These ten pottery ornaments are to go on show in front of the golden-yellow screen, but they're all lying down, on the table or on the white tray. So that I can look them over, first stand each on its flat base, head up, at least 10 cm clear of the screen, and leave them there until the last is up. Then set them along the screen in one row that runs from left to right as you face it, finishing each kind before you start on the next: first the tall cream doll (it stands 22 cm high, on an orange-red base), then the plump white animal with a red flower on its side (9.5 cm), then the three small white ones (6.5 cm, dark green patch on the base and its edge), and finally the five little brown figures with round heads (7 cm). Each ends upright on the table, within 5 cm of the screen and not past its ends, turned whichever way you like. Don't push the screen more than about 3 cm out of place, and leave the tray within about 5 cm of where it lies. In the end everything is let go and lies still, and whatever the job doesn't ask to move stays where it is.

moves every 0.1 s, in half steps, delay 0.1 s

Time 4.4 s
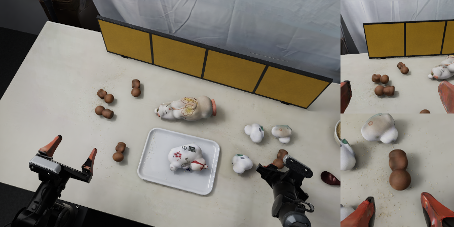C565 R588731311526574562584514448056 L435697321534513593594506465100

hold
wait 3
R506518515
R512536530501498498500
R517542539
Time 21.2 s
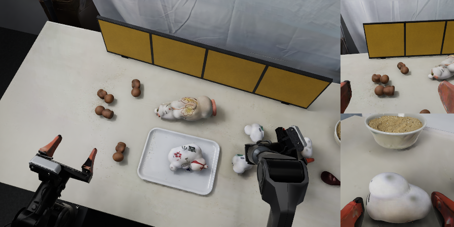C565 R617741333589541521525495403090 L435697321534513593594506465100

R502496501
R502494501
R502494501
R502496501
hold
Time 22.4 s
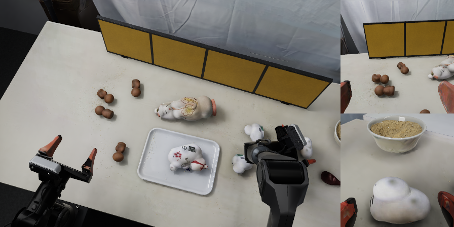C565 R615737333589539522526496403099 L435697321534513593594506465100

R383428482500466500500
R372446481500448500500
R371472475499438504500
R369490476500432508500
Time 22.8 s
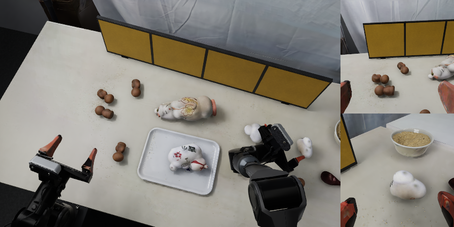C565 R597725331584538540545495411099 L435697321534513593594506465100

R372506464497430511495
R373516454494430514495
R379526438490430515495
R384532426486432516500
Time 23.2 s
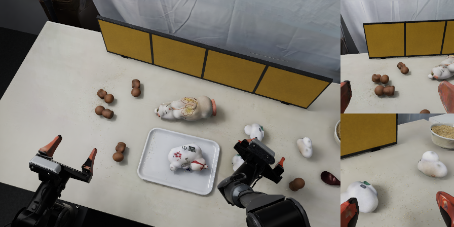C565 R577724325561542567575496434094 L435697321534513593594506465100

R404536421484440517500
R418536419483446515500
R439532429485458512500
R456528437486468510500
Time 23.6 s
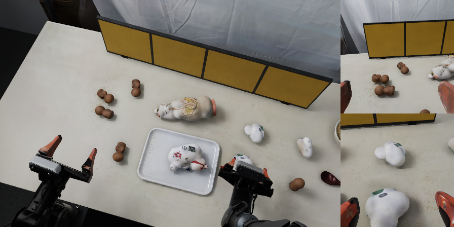C565 R562729313533551579593498463093 L435697321534513593594506465100

R472518460491482506500
R487512476495492504500
R496506486
R499504490
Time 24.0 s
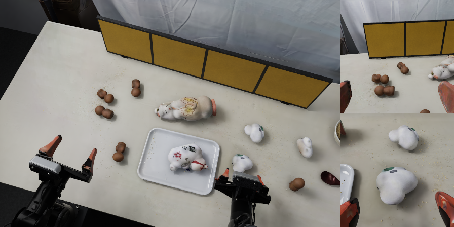C565 R558731308523555580596500473093 L435697321534513593594506465100

R500504492
R502504491
R502504493
R502504493
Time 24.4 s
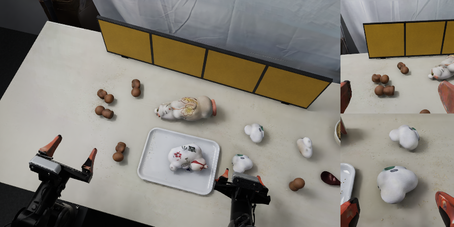C565 R558731307522555580596500473093 L435697321534513593594506465100

R501504496
hold
hold
hold
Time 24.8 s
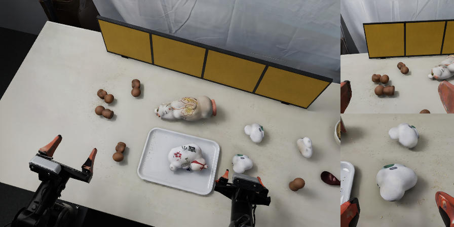C565 R558732306522556580596500473093 L435697321534513593594506465100

R505514519500498500500
R509530539502494499500
R508538554504494499500
R505532565508492500500
R503524563508494500500
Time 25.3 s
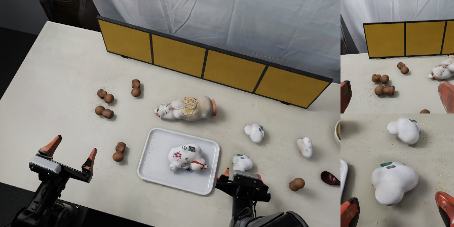C565 R560737310521557579597499475093 L435697321534513593594506465100

R506522559506494500500
R504518546504496499500
R507514540
R503508526504498499495
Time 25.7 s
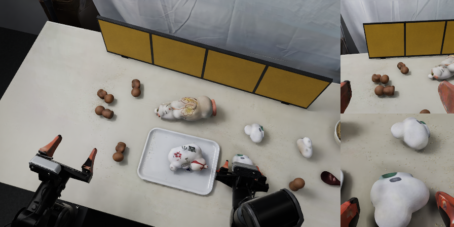C565 R560741318519556581597500477093 L435697321534513593594506465100

R503502518504498499495
R501500512504498499495
R501498512504500499495
R501498510504500499495
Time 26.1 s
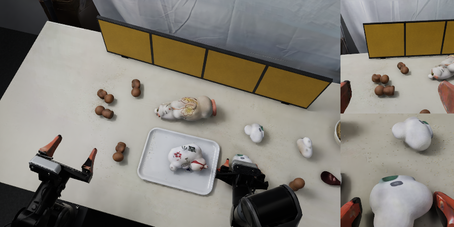C565 R560742319519556581598500478086 L435697321534513593594506465100

R501498510504500499495
R502498508502500499495
R502498506502500499495
R501500504500500500495
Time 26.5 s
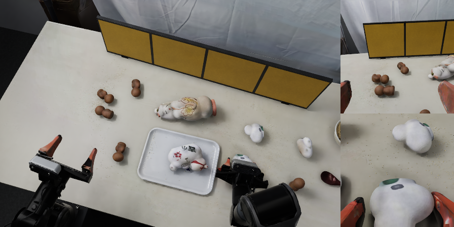C565 R561742320519555581597500478079 L435697321534513593594506465100

R500500500500500500495
R500500500500500500495
R500500500500500500495
R500500500500500500495
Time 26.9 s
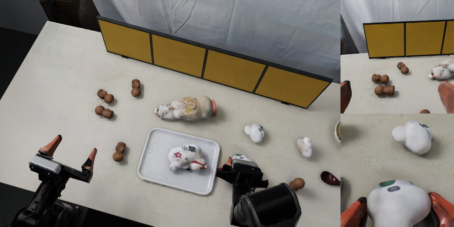C565 R561742321519555582597500477073 L435697321534513593594506465100

R500500500500500500495
R500500500500500500495
R500500500500500500495
R500500500500500500508
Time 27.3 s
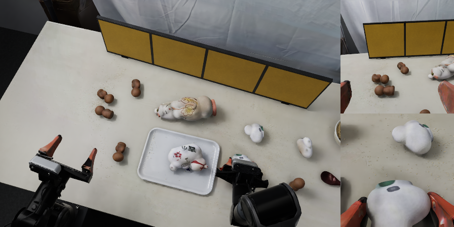C565 R561742321519555582597500477071 L435697321534513593594506465100

hold
hold
hold
R501474502
R503448503500502500500
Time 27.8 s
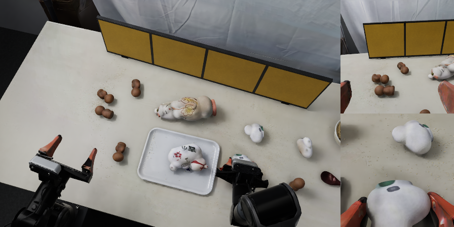C565 R561742321519555582597500478072 L435697321534513593594506465100

R497434503497508519500
R492434500494514539500
R486456495491520558500
R485474490487526568500
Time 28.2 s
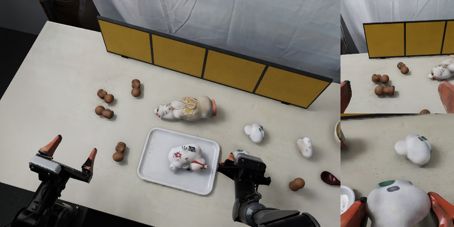C565 R560732321515558580596511474072 L435697321534513593594506465100

R488488485484532571500
R491490482482534569500
R502492477479540566500
R509494473476544563500
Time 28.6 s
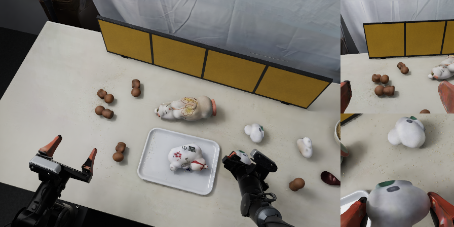C565 R559731319506569572579541454072 L435697321534513593594506465100

R522498465474550555500
R530500459472556549500
R535502453473560545500
R536502451472562543500
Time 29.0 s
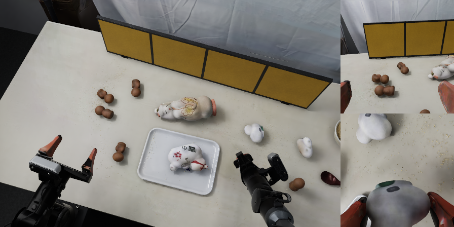C565 R563731313503580560547552428072 L435697321534513593594506465100

R533502447472566543500
R530504444473564538500
R520506445474562540500
R512506445474562542500
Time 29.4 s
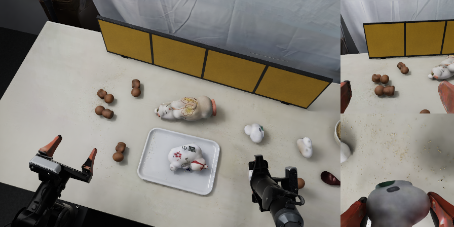C565 R568733305503589545506545411072 L435697321534513593594506465100

R499506452477562546500
R487504458481562551500
R475500468484560554500
R467496476487558558500
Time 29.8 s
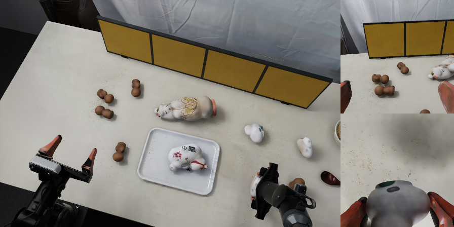C565 R570734298497594534470532410072 L435697321534513593594506465100

R461492488489554559500
R457490495491552558500
R459492503494546553500
R463494508497540551500
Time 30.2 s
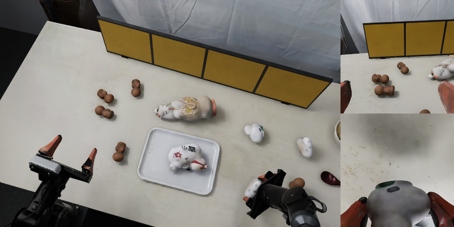C565 R566734296479592533434511426072 L435697321534513593594506465100

R471512506498528538500
R478528502499516525500
R482532496498506515500
R488526495500502506500
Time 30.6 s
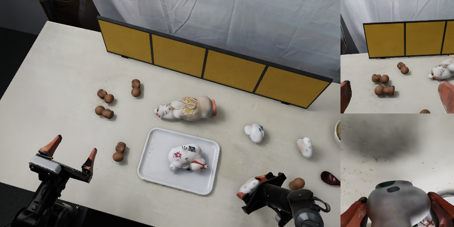C565 R563736297468588536422498437072 L435697321534513593594506465100

R491520496
R491518496
R489516497
R488516495498500507500
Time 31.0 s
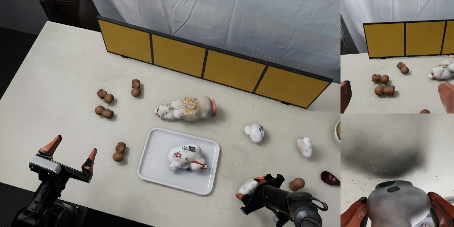C565 R563739297469588537422498438072 L435697321534513593594506465100

R486514495498500507500
R486512494
R488508495
R488504495
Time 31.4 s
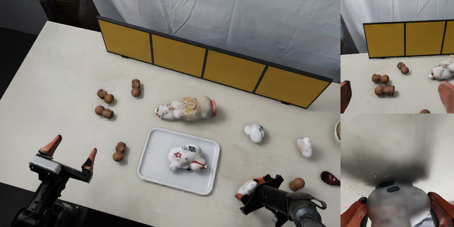C565 R563741297468588536422497438072 L435697321534513593594506465100

R488502495499500504528
R488502493499500504528
R488502493499500504517
R490502494
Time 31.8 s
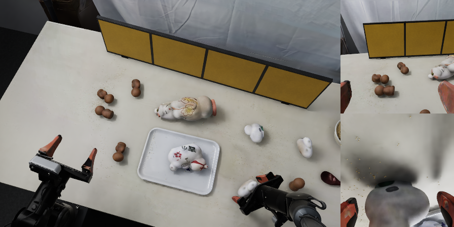C565 R563742297468587537422497438098 L435697321534513593594506465100

R493500496
R493500498
R494500500
R496500499
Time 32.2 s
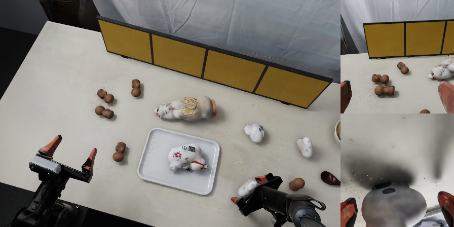C565 R562742297467587536421497438099 L435697321534513593594506465100

hold
hold
hold
hold
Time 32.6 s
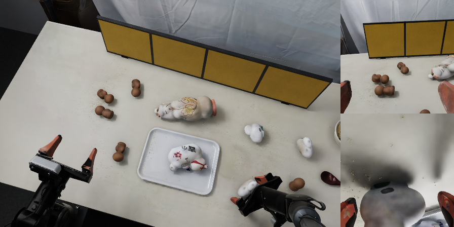C565 R562742297467587536422496438099 L435697321534513593594506465100

hold
R506468500503498503500
R512436499507496504500 L498498501496498501500
R519410493509478495500 L496498501
R524402487510462483500 L497498503494498502500
R518422491507444473500 L497496503492496502500
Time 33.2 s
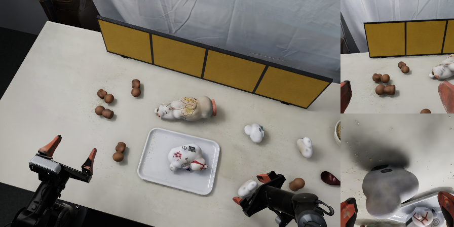C565 R562735296463585537424496435099 L435697321533513593594506466100

R513442494508438469500 L495494504492496502500
R507460504509432466500 L495494504490496503500
R505466509513428465500 L495496504490496501500
R502468516513428465500 L495496504490496501500
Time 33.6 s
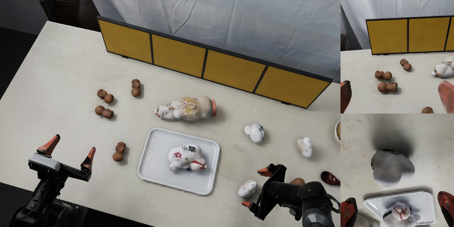C565 R563725295464589527454508412099 L434697322531518593594506468100

R501470520515428465500 L495496504488496501500
R499472525516426467500 L493494504488494501500
R497474526514426467500 L493494506488494501500
R495474528514426469500 L491494506488494501500
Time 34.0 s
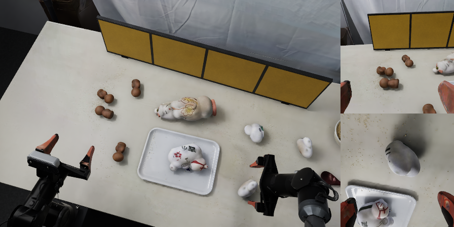C565 R562721298469593520495519402099 L433696322529523593595506469100

R494476531514426469500 L493494506486494502500
R492476533514426469496 L493494504486494502500
R491478536515426471500 L493494504486494502500
R487478537515426471495 L493496504488494501500
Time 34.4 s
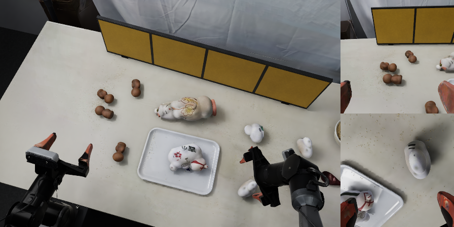C565 R560718301475595515532523408098 L432696323526529592596505472100

R485478537515426471500 L493496506488494501500
R482476540515426471500 L493496506488494501500
R480476541515426471500 L495494505488496501500
R479478543515426471495 L495494505488496501500
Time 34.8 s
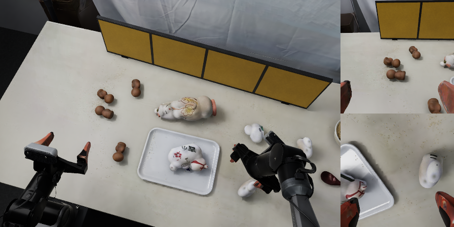C565 R556715306482598512569522431093 L430695324522535591597505475100

R477478544515426471495 L495496505488496501500
R473478545513426472495 L495496504487494499500
R468480544513426472500 L493496504488494501500
R465480545513426472495 L493496504488494501500
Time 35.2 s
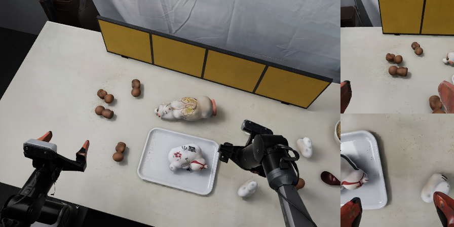C565 R550713312491599512595512471087 L429694324519541589597505477100

R463482545513424472500 L495496505489496499500
R459482546512424470495 L495496505489496499500
R455482548512426470500 L495496505489496499500
R451484547512426470495 L495496505489496499500
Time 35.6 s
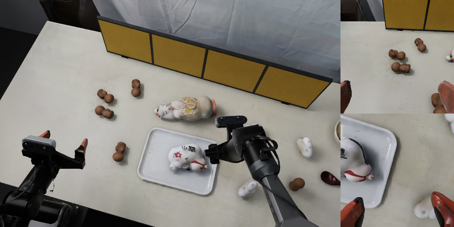C565 R543712317500599513599498514081 L428694325516546588598505480100

R448486545513426472500 L497496503489496499500
R443488542513426472495 L497496503489496499500
R439490542511426472495 L497496505490496501500
R432492541511426470495 L497498505490496501500
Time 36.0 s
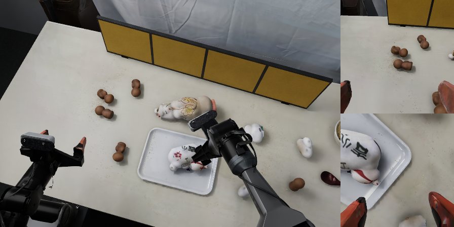C565 R534712322508598518584484552075 L427694326514550586598504482100

R430494540511426470495 L497496505492496500500
R425496537512428470495 L495496504492496500500
R423498536512428470495 L497496503492496500500
R417498531512428470495 L497498505492498500500
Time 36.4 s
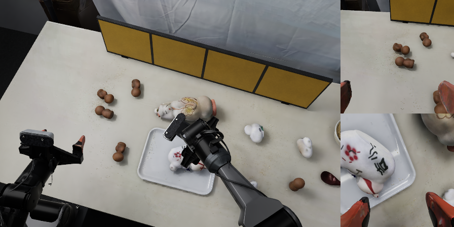C565 R524714326514596523557473578069 L426693326512553584599503484100

R415500529511428470495 L497498505492498500500
R409502525511428470495 L497498505492498500500
R406502521512428468495 L497496503492498500500
R402504514512428468495 L499496502492498500500
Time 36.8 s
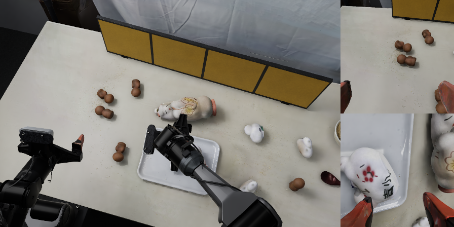C565 R508717329519593533511465593061 L425693327510557582599504485100

R399506511512428470500 L499498502492498500500
R398506505512428470500 L499498504491496498500
R395508502514428469500 L497498505493496498500
R391508495514428469500 L497496503494496500500
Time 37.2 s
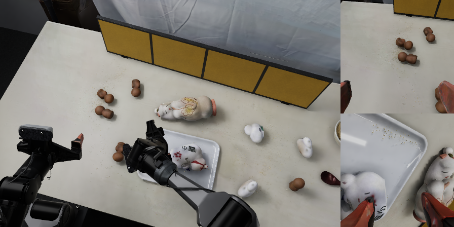C565 R493722328521588543467465588057 L425693327509560580599503487100

R389508489514428469500 L497498503494498502500
R387508481514428469500 L497498503494498500500
R384508478516428469500 L497498503494498500500
R389506474517432471500 L499496502494498502500
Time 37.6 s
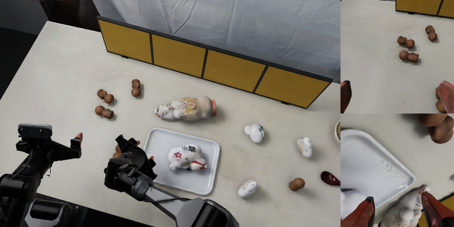C565 R476726324518583553430473566057 L424693327507562578599503488100

R393506471517436472500 L501498504
R408502473516446477500 L499498504494498500500
R418498475514452482500 L499498504
R435494482511464489500 L499498502
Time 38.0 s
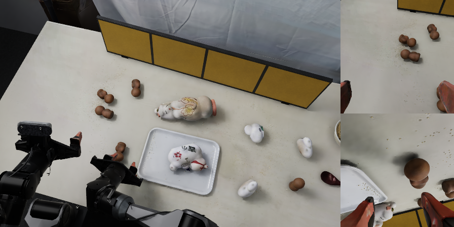C565 R461731317512577563408485537057 L424692328506563577599503489100

R447490489511472493500 L501498502496498499500
R465486499510482497500
R474482505507488502500
R481480507505494505500
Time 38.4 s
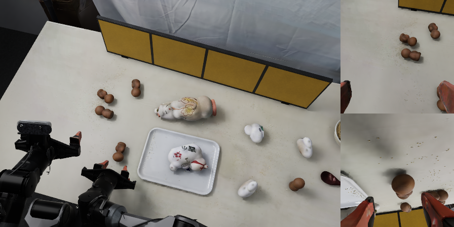C565 R456733314509575566403491524057 L423692328506564576599503490100

R482480509506496507500
R484480509506496507500
R484480509506496507500
R485482506504496505500
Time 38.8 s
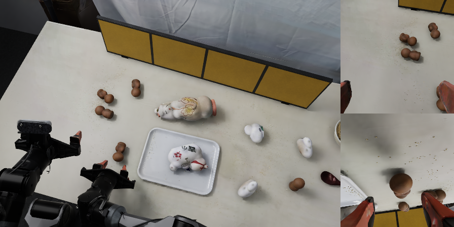C565 R455732314508574567403491522057 L424692328506565576600502490100

R490486503
R494490502
R498494501
R500494500
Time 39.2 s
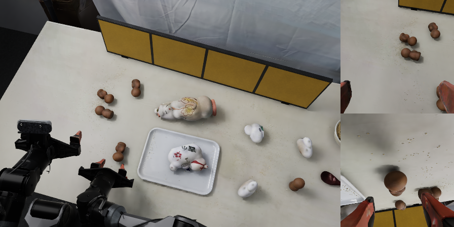C565 R454731315506574567403489521057 L424692328506565576600502490100

R500494500
R500496500
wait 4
R506520515502498499500
R512538528
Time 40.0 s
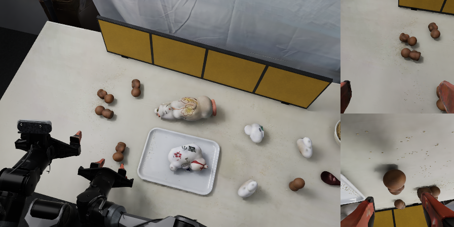C565 R453731315506573568403488521057 L424692328506565576600502490100

R514550538501496498500
R516556545
R517556541
R518552536501502496500
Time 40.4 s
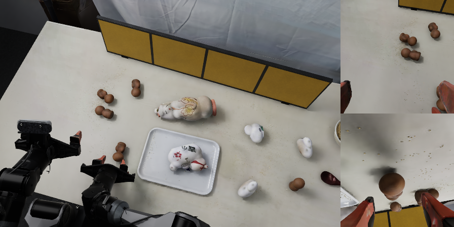C565 R454735320502572569402488516057 L424692328506565576600502490100

R514544529
R511538524
R511530516
R509522512
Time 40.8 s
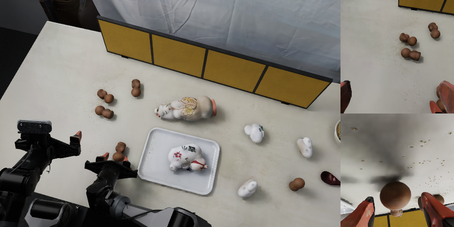C565 R455740323503572570402489516057 L424692328506565576600502490100

R508516508498504501495
R508514508498504501495
R508514506500504500490
R508512506500504500490
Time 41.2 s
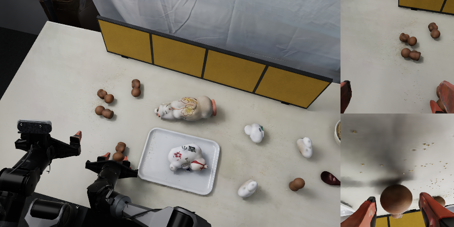C565 R455741324503572569402489516051 L424692328506565576600502490100

R508512506500504500490
R505510503498502499490
R502506501499500498490
R500502500500500500490
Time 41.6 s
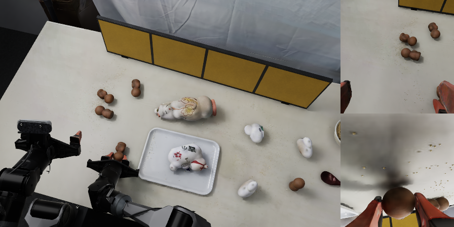C565 R456742325504572569402489517039 L424692328506565576600502490100

R502502499500500500495
R502502499500500500495
R500502500500500500495
R500502500499500498505
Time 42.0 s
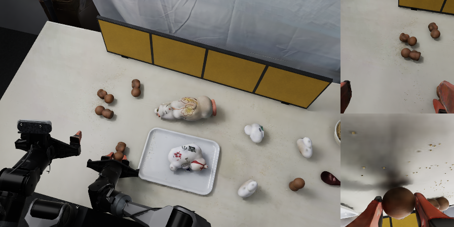C565 R455742325504572569402489517038 L424692328506565576600502490100

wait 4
R504466499498502501500
R506430498496502501500
R526414489479514514500
R543404482462526527500
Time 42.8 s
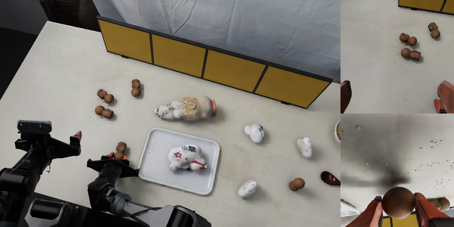C565 R456740324505574567402490518038 L424692328506565576600502490100

R546416473451534540500
R546436465446536544500
R536456457444536546500
R526464449444534546500
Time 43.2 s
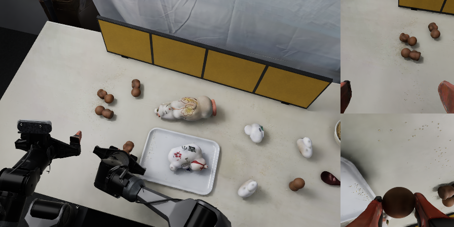C565 R463729322501587549409480537038 L424692328506565576600502490100

R511470449445534548500
R501472450445532548500
R490478457445532548500
R481480462445534548500
